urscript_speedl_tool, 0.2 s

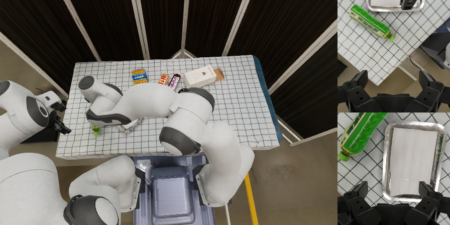R -345 914 397, -2 100 4, 63 -2 78, 85. L -502 762 268, 2 100 1, 72 -1 -69, 85. Camera 1076, -1 92 40, 100 2 0

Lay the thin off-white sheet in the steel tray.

speedl(in_tool([0.000, -0.002, 0.001, 0.03, 0.02, 0.01]), a=5) # right
rq_move(0) # right
speedl(in_tool([0.000, 0.000, 0.000, 0.00, 0.00, 0.00]), a=5) # left
rq_move(0) # left
